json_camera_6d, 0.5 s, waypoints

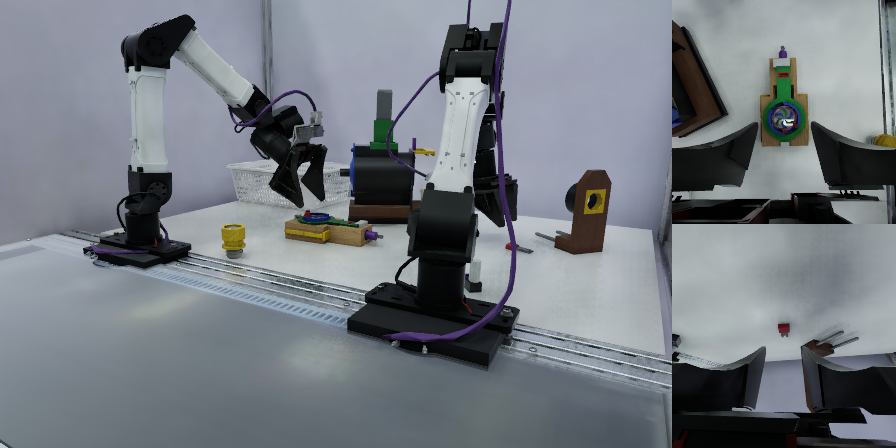R 347 -13 995, 14 98 14, 67 -20 72, 57. L -55 -61 1075, 72 65 -26, -50 21 -84, 85. Camera 284, 0 -97 -23
{"right": {"position": [0.347, -0.013, 0.995], "rotation": [-0.732, 0.004, 0.681, 0.666, -0.200, 0.718], "gripper": 0.057}, "left": {"position": [-0.055, -0.061, 1.075], "rotation": [0.489, -0.734, -0.472, -0.499, 0.208, -0.841], "gripper": 0.085}}

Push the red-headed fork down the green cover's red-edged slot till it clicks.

{"right": {"position": [0.349, -0.006, 0.994], "rotation": [-0.745, 0.030, 0.666, 0.651, -0.182, 0.737], "gripper": 0.058}, "left": {"position": [-0.057, -0.060, 1.076], "rotation": [0.493, -0.732, -0.470, -0.498, 0.206, -0.842], "gripper": 0.085}}
